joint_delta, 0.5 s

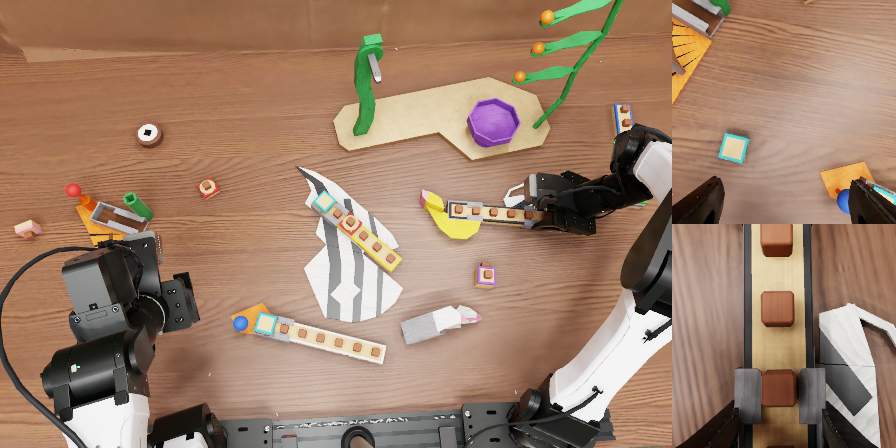R joints -25 125 84 -61 -27 -109, 351 -344 26, 7 46 -89, 99 -16 -1, 38. L joints 14 47 44 -56 6 3, 216 282 181, 51 2 -86, 13 -99 5, 62. Camera 44 46 888, 34 -2 -94, -6 -100 0

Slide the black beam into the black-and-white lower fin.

R500504487517498498462 L499501501500490499499
